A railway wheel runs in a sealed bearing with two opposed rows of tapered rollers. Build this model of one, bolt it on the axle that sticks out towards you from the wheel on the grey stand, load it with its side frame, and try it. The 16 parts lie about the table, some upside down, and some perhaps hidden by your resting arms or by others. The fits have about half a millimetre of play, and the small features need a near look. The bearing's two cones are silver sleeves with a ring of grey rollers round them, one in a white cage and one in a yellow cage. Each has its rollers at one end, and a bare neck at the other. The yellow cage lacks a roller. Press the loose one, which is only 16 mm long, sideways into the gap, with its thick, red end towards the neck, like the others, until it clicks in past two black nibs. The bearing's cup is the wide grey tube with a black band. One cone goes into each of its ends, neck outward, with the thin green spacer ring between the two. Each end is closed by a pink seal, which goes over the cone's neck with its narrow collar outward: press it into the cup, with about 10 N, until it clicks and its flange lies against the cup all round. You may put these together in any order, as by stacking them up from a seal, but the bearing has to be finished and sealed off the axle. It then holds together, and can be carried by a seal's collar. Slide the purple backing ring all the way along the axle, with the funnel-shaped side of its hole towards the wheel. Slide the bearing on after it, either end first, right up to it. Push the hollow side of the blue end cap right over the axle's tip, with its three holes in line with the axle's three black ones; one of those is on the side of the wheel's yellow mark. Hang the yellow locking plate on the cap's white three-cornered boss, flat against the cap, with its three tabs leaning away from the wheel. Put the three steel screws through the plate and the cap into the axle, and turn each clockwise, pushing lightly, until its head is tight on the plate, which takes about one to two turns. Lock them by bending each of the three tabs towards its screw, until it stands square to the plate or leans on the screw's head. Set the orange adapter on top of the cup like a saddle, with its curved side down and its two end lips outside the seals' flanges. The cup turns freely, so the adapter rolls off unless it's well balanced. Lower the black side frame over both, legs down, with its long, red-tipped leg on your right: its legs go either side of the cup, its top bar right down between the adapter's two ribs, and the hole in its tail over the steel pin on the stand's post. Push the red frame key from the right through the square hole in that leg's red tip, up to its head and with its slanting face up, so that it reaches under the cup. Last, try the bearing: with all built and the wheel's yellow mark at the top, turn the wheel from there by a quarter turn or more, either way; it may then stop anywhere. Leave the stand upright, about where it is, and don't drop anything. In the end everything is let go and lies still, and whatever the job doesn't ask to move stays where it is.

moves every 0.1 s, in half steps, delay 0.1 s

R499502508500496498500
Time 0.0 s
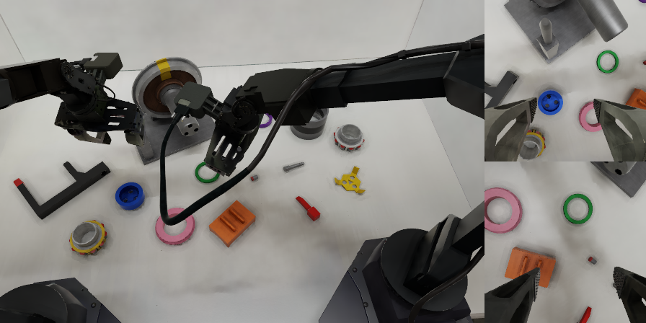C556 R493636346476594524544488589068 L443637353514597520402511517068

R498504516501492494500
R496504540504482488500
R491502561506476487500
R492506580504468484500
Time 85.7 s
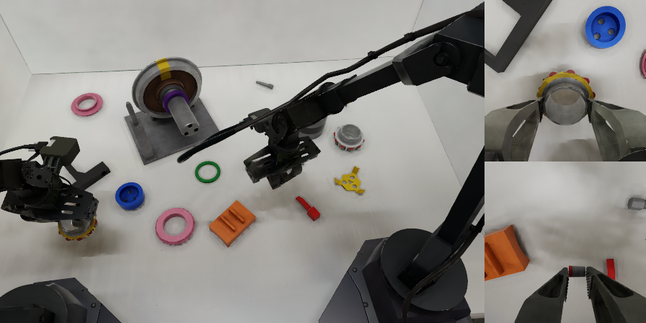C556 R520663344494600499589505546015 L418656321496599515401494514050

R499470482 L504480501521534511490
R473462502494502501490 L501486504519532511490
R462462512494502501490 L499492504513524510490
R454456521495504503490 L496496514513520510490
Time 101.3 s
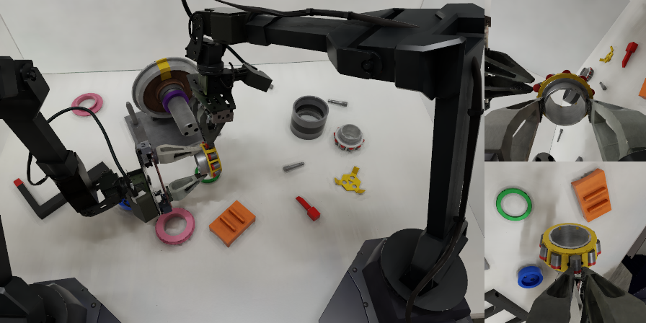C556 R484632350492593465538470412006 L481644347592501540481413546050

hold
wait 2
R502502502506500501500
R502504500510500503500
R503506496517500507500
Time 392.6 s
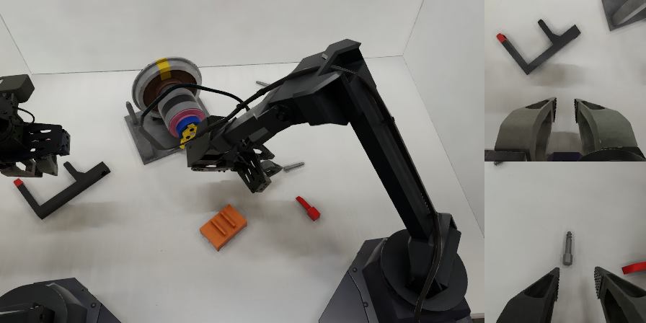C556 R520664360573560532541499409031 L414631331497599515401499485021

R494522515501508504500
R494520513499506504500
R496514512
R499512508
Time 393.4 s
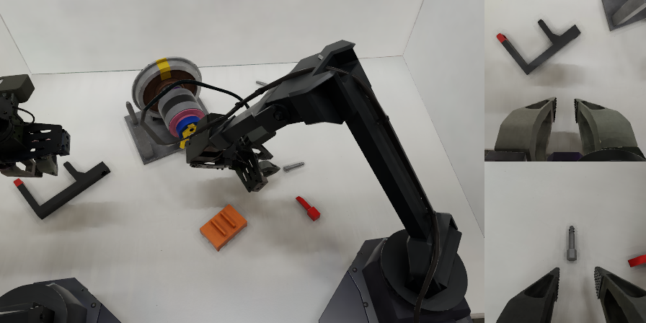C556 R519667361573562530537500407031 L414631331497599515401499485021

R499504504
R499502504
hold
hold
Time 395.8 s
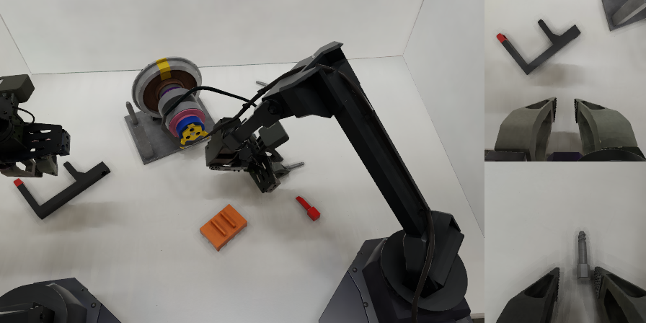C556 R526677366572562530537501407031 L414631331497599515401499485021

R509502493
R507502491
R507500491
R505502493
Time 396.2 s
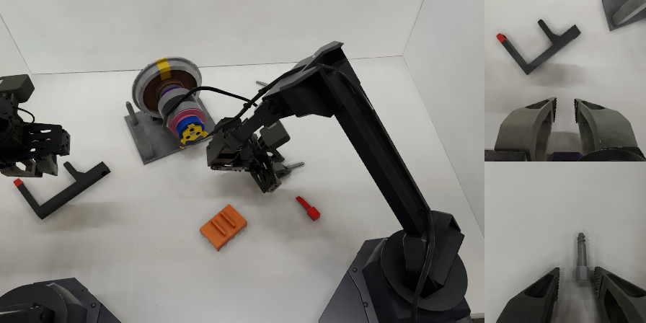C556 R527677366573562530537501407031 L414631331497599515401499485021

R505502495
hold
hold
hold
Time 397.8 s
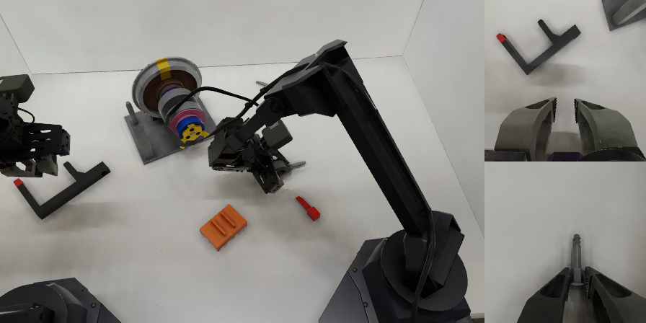C556 R528675365574561529536500407013 L414631331497599515401499485021

R495458503
R495476503
R495486503
R494490501
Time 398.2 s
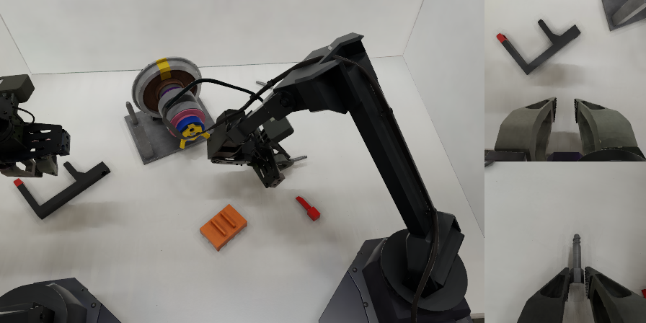C556 R528670365574561528536500407013 L414631331497599515401499485021

R494488501
R495488503
R496492501
R496496501
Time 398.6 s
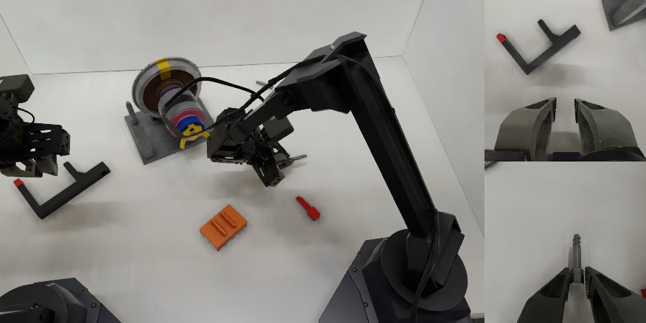C556 R528669365574561529536501407013 L414631331497599515401499485021

hold
hold
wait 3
R499488496502496500490 L503498509500506498539
R499478492502492500490 L507494519500510498539
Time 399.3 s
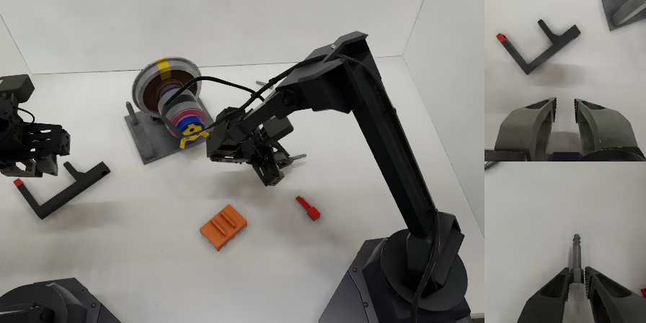C556 R528668365573562529537501407013 L414631332497599515401499487034

R503454482504480501490 L511488544501520496525
R506438475506472501490 L518482566503528494507
R503454480506478501490 L516486553503522494500
R507458479506474503490 L518486557503524494500
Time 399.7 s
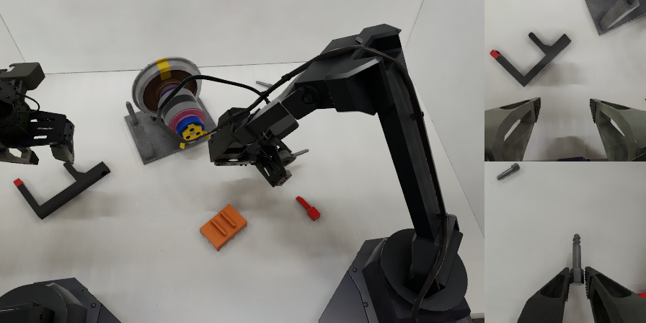C556 R528660362569561539547503412013 L416629338502599515400502498059

R514450476506470503490 L520484568505530493500
R512456477506474503490 L519482564505528495500
R502466484504472501490 L524482568507528493500
R497472491504468501490 L527484575507532493500
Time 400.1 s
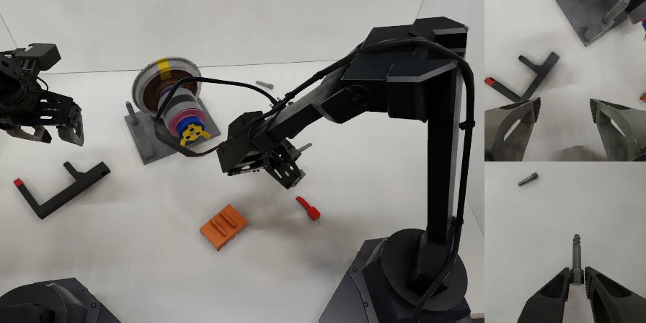C556 R529651358560561551560507421013 L419627348508598516401505515059

R496480497504472503490 L523486564507526493500
R487486504502470500490 L525488564507528493500
R478492511500466500490 L527488573509534493500
R476496509500470500490 L525488560507528495500
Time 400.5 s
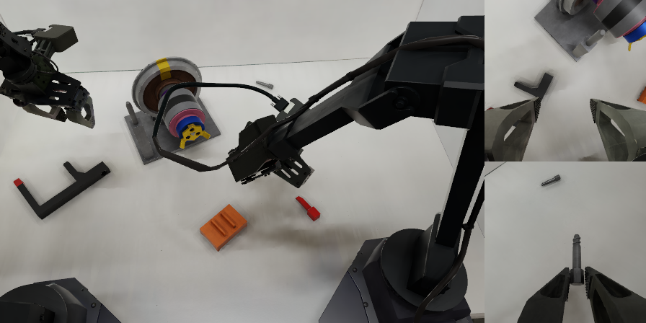C556 R528647358549561563574510433013 L422626359515597517406509533059

R472494508500468500490 L529488565509528493500
R469494507500464498490 L532488572511532492500
R475496506500472498490 L525488559511526494500
R473496504500470498490 L529490559511528494500
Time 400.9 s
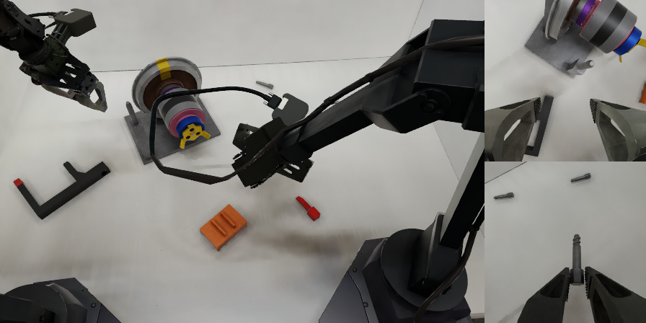C556 R523644360535561571585511449013 L427626370522596517414510551059

R467494503500464498490 L534490570513534492500
R474498500500472498490 L528488555511526494500
R470498495501470496490 L530490555513526492500
R466494495501462494490 L536490566515532492500
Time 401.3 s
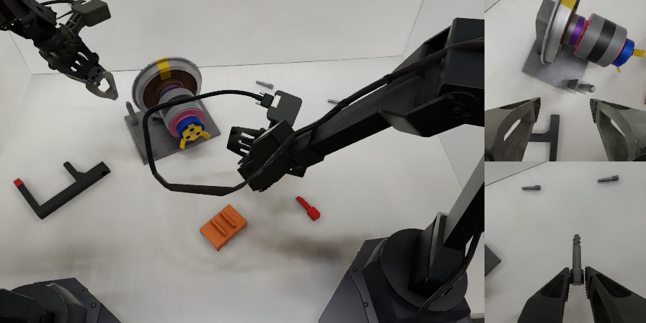C556 R518642360522560577593512465013 L431627380529594518425510565059

R475498494501472496490 L529492551513524494500
R473498492501470496490 L532492553513526492500
R467498489501464494490 L537490564517534493500
R460496484501456492490 L540492567520536491500
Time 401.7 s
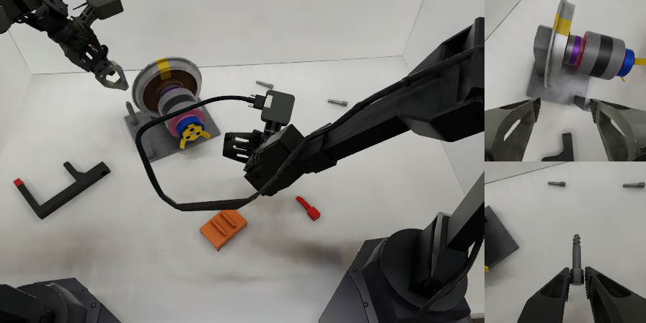C556 R513640359507559580598511483013 L436628389535592519438508578059

R456498481501454492490 L541492561520534491500
R446508486501454492490 L534488546517524493500
R435516490501454492490 L523486532513516494500
R427532499500458490490 L515482519509508495500
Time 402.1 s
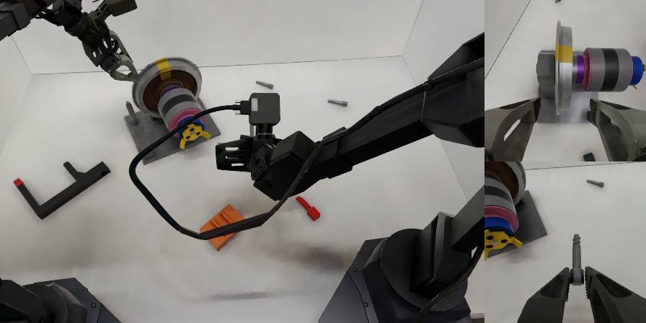C556 R504638356486558580599508511013 L441630398542589519454503589059

R429546503500464490490 L508480511507504497500
R434548510499470492490 L507480507
R444544512497478493490 L507478505
R458542512497484493490 L505480507
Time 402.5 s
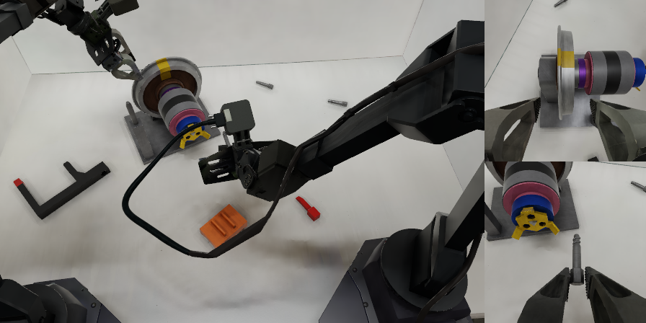C556 R493644355471559576594503533013 L442630399544588519456502590059

R466538511497488495490 L507480505
R472534510496490497490 L503482505
R478528511496492497490 L502484502
R484526510496496497490 L502486502
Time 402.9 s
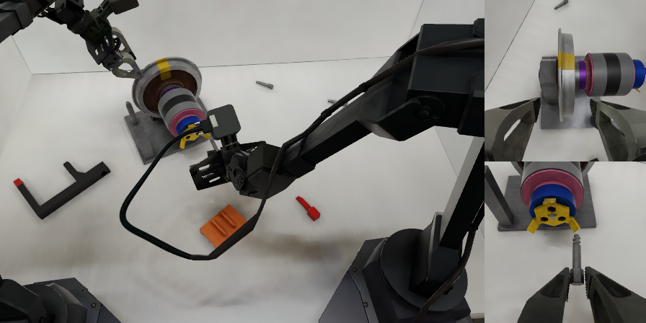C556 R487648356466560572591501542013 L442629400544587520456502590059

R488520510 L502488502
R491522509496500497490 L504488501
R491522509496498497490 L502492500
R489524508 L500494500
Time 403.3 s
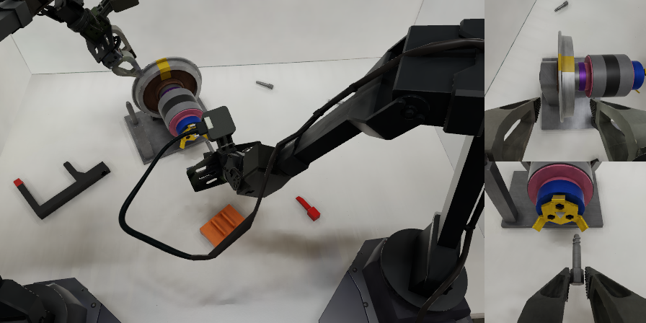C556 R485650356464561571589500545013 L442628400544587520457501590059

R489524508498496498490
R493520509
R497516510
R498512510
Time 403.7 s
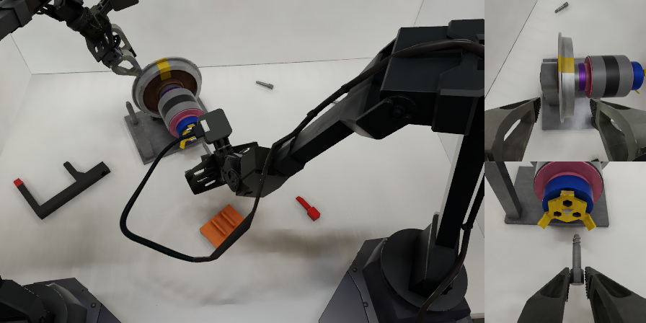C556 R483652356462561570588499548013 L443628400544587521457501590059

R498512510
R499512508
R499512508
R499510508
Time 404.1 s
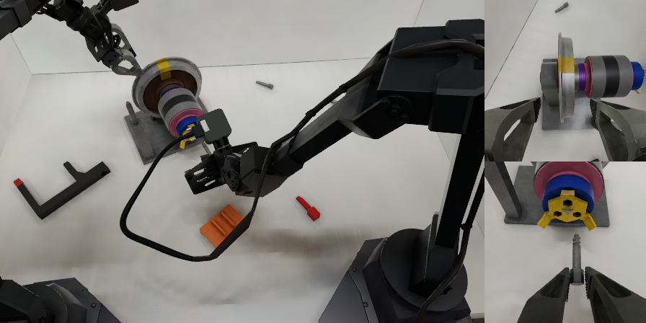C556 R483652356463562569588499548013 L443628400544587521457501590059

R499506504 L498504498
R502504502
hold
hold
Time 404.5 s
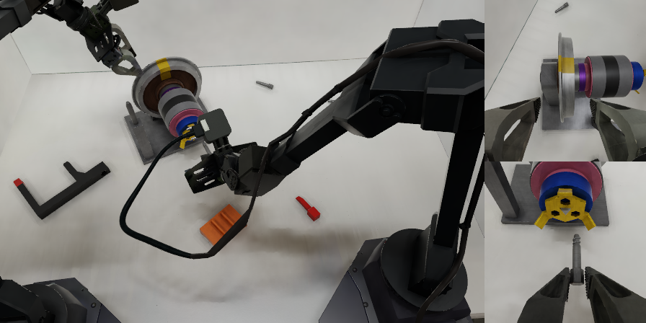C556 R483653357463562569588500547013 L443628400544587521457501590059

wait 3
R497500508
R492498513
R494500513
R494500513
R494500513
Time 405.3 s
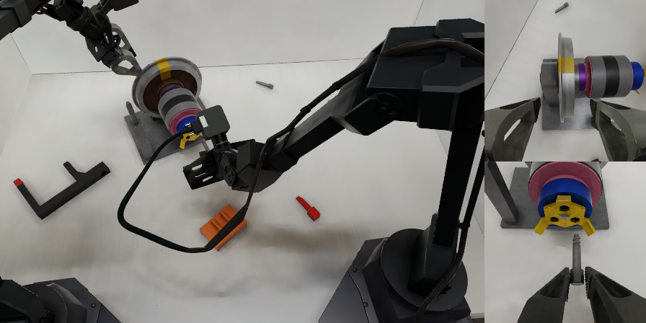C556 R482653359463562569589500546013 L443627400544587521457501590059

R492498515
R494500511
R495500509
R495500507
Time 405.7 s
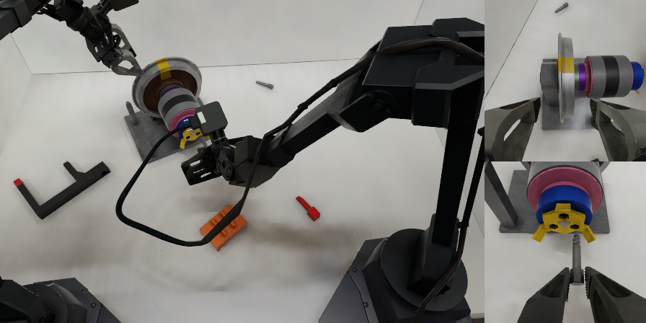C556 R481653361464562569589500546013 L443628400544587521457501590059

R497498506
hold
hold
hold
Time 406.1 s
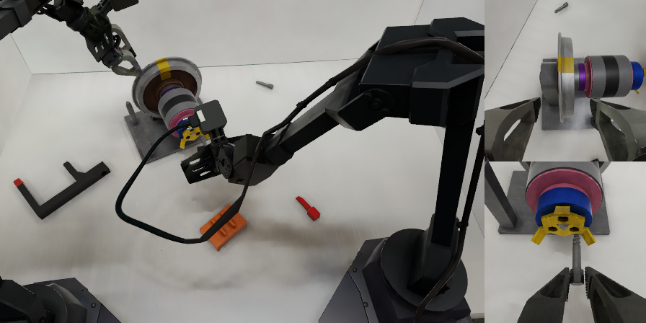C556 R481653362464562569589500546013 L443628400544587521457501590059

hold
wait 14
R498500502
R495500503
R495498509
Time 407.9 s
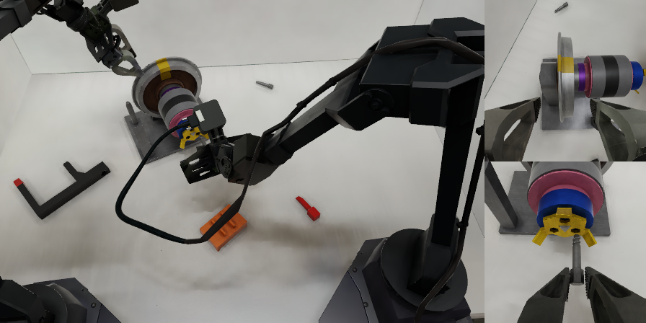C556 R480653362463562569588500547013 L443628400544587520457501590059

R494500513
R498506510
R499508508
R497504508
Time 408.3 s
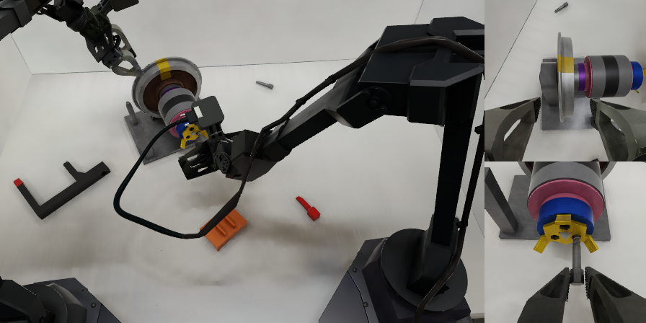C556 R480652364463562569588500547013 L443628400545587520457501590059

R497504504
R500504502
R502504502
R502504502
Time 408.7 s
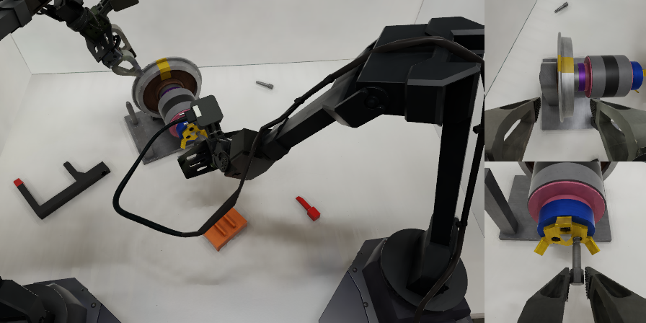C556 R479652364463562569588500547013 L443628400545587520457501590059

R500504502
R500504500
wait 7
R497500506
R494500513
R494500515
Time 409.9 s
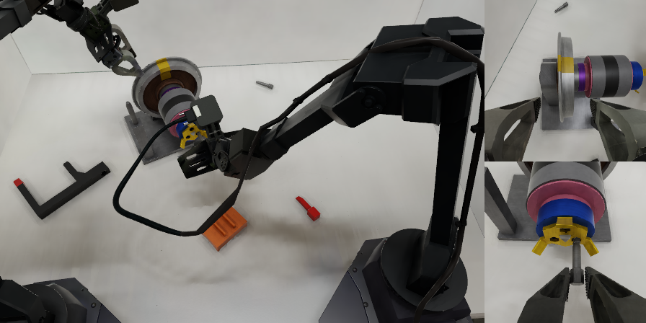C556 R479653365463562569588500547013 L443628400544587520457501590059

R492500515
R493500517
R494500515
R494500513
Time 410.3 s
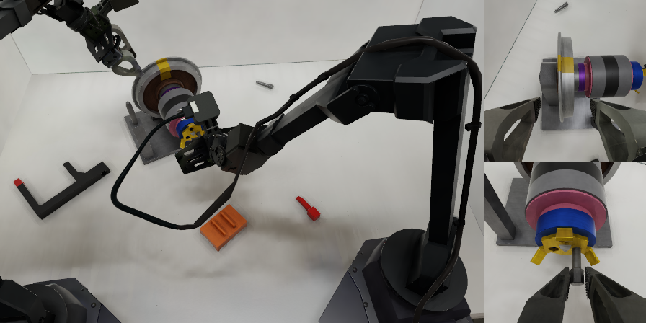C556 R478653367463562569588500547013 L443628400544587520457501590059

R494500513
R497500508
R499500506
hold
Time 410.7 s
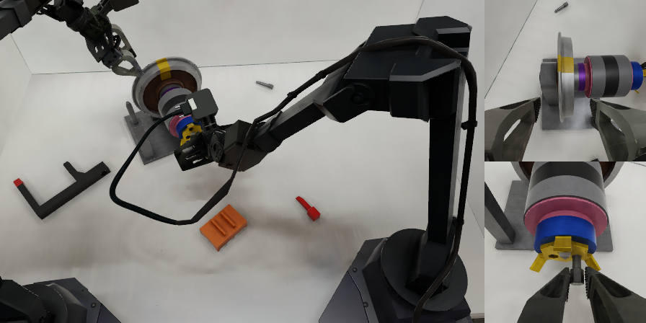C556 R477653369463562569588500547013 L443628400544587520457501590059

hold
R500500502500500500514 L504506501
R500500502500500500512 L504508503
R502500498502500500509 L510520503
R503496496 L514532504
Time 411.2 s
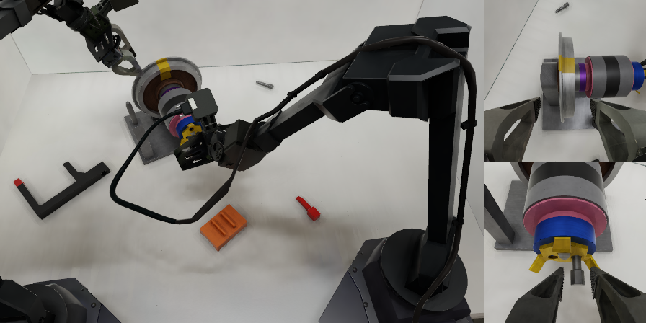C556 R477653369463562569588500547023 L442628400544587521456500590059

R505498491506500503500 L517540505
R510500485509502505500 L522546503
R511502481517500509500 L520544503
R508506477523500510500 L518544501
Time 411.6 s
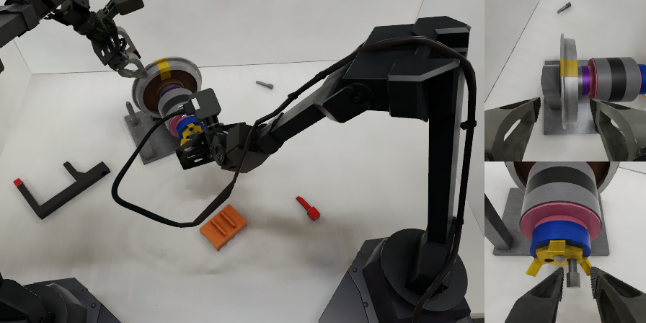C556 R478652370463557573589500545023 L444631402544587522456499590059

R505506481519498507500 L514534500
R503508480523496508500 L510532498
R503508482528496512500 L509528497
R503506478534496515500 L509526497
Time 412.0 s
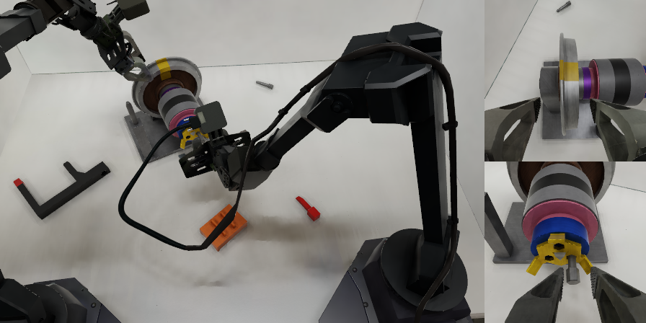C556 R478652369460544580589500545023 L446634402544587522456499590059

R500504476536496518500 L507522495
R503504478536498518500 L505520495
R503504478536496518500 L507518495
R505504481532496515500 L505520497496500499460
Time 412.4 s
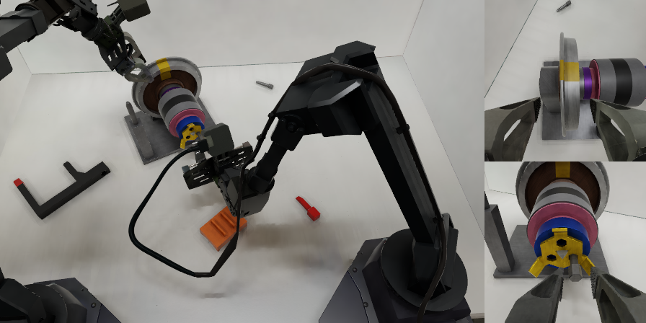C556 R479653367456518588589500545023 L446635403544587522456500590059

R505502481530498515500 L505514497496500499460
R501500482523498512500 L503508496498498500460
R498498486515498508500 L502504500500498500473
R498498488527498466500 L497502504502498500478
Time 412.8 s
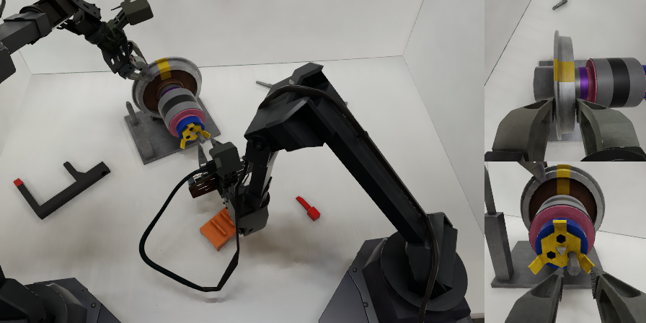C556 R479653366455503589589499545023 L447636402545587520457502590023

R499500492542500423500 L497504504500498502478
R498500490552500401500 L497504504500498502478
R500500490552500395500 L497504504
R497500491554500395500 L497502504
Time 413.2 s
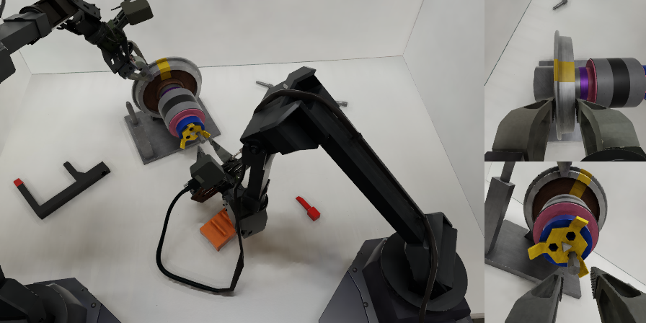C556 R479653366454500589575446538023 L447636402545587520457502590023

R497500491552500397500 L497504504
R499498492552500397500 L497504504
R497498491552500397500 L499502504
R497500491532500436500 L499502504
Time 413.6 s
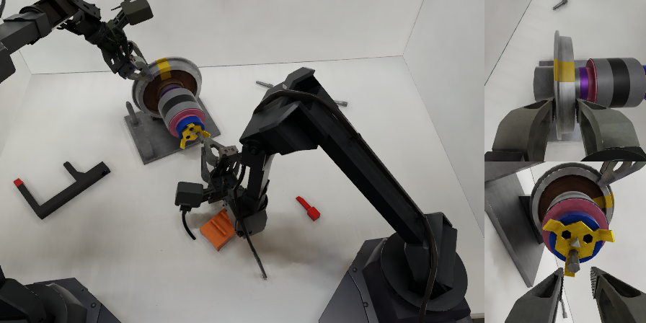C556 R479652366454501589510401506023 L447636402545587520457502590023

R498500490512498477500 L497504504
R498500490 L497502504
R498500490 L497502504
R498500490 L499502504
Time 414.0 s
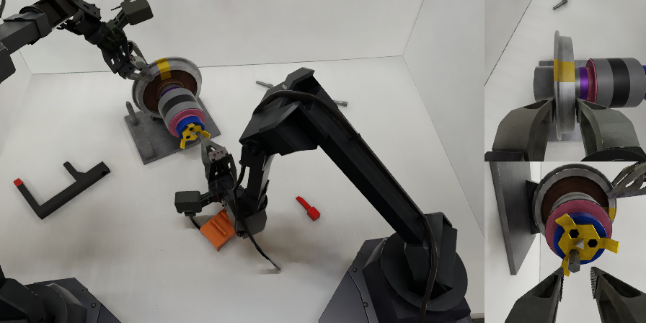C556 R479652366454501589500400500023 L447636402545587520457502590023

R498500490 L497502504
R499500492 L497504504
R501500494 L497504504
R504500499 L497504504
R504502499 L497502504
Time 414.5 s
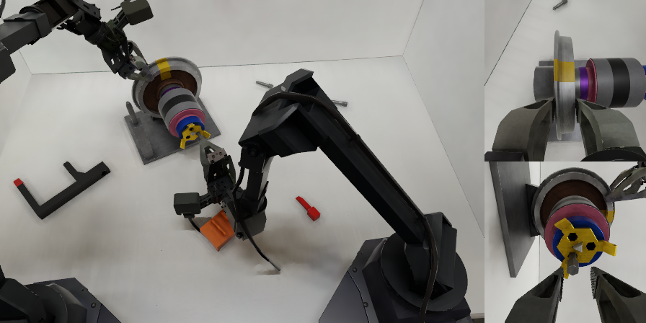C556 R478652365453500588500400500023 L447636402545587520457502590023

L497502504
L495504503
L497502504
L497502504
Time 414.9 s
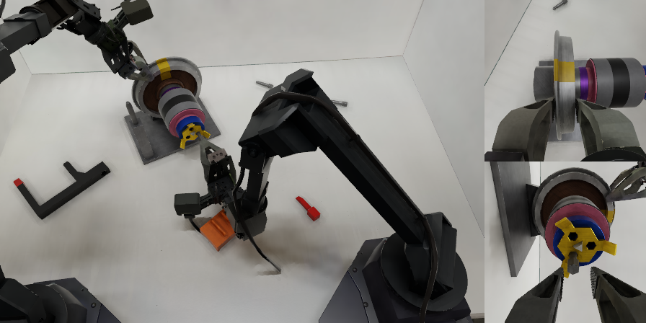C556 R479652365453500588500400500023 L447636402545587520457502590023

L498504502
L499502504
L497504504
L497504504
L497502504
R499502508499500504509 L497502504
R498506514499500506509 L497502504
R498510516497500508505 L497502504
R495504521499502506500 L497504504
R492502523 L499502504
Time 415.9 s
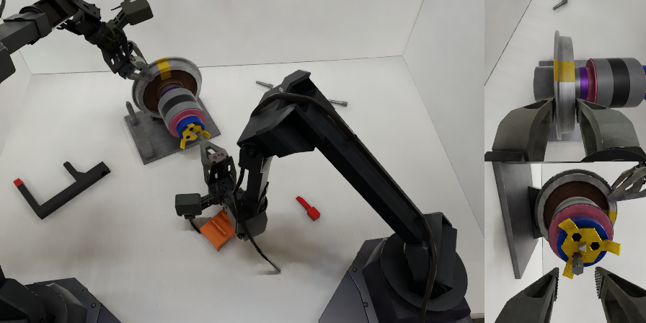C556 R478653365452500588503400502032 L447636402545587520457502590023

R490500523 L499502504
R495500519 L497502504
R498500514 L497504504
R498500510 L497502504
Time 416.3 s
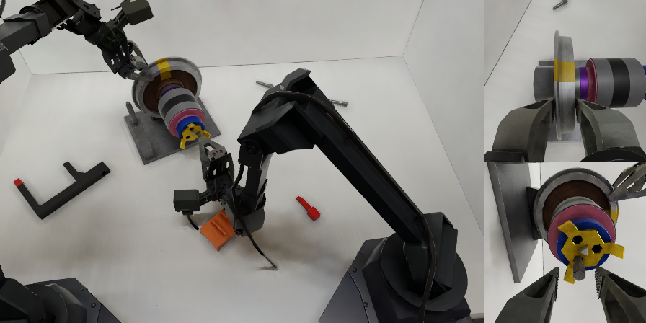C556 R478654367453500588504400502032 L447636402545587520457502590023

R497498510 L497504504
R497498510 L497502504
R497498510 L497502504
R499502508 L495504503
R499500504 L497502504
